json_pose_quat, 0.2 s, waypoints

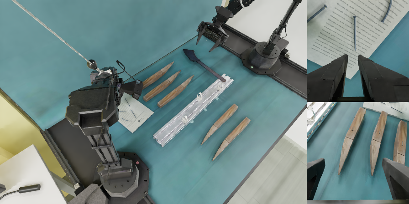R 200 -192 150, -22 92 -31, 93 29 21, 65. L 259 298 59, 0 2 -100, -66 75 1, 11. Camera -211 496 792, 42 -37 -83, -66 -75 0
{"right": {"position": [0.200, -0.192, 0.150], "rotation": [0.417, -0.429, -0.687, -0.411], "gripper": 0.065}, "left": {"position": [0.259, 0.298, 0.059], "rotation": [0.001, -0.354, 0.935, 0.008], "gripper": 0.011}}

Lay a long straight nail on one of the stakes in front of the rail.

{"right": {"position": [0.200, -0.191, 0.151], "gripper": 0.066}, "left": {"position": [0.257, 0.297, 0.052], "rotation": [-0.002, -0.354, 0.935, 0.007], "gripper": 0.020}}
